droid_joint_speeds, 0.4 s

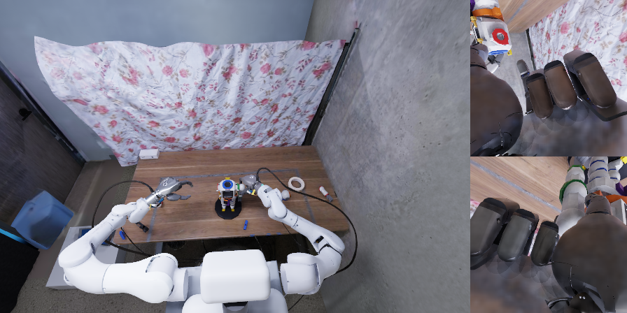R joints -33 -53 -37 -138 -39 -40 48, 526 -74 223, 13 23 -97, -99 7 -12, 44, tips -49 -129 238, -48 -183 242, -20 -140 138, -1 -142 133, 16 -149 128. L joints -88 88 175 -97 20 -41 41, 473 221 311, 25 -58 -77, 87 -22 44, 42, tips -88 136 214, -88 192 219, -43 152 124, -25 150 119, -8 162 111. Camera -118 13 1284, 65 -4 -76, -6 -100 1

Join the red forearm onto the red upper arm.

[-0.02, -0.07, 0.09, -0.04, 0.09, 0.02, 0.01, 0.50, 0.000, 0.000, 0.000, 0.000, 0.000, 0.000, 0.000, 0.000, 0.000, 0.000, 0.000, 0.000, 0.000, 0.000, 0.000, 0.08, -0.13, -0.07, 0.10, 0.00, -0.05, 0.00, 0.52, 0.000, 0.000, 0.000, 0.000, 0.000, 0.000, 0.000, 0.000, 0.000, 0.000, 0.000, 0.000, 0.000, 0.000, 0.000]
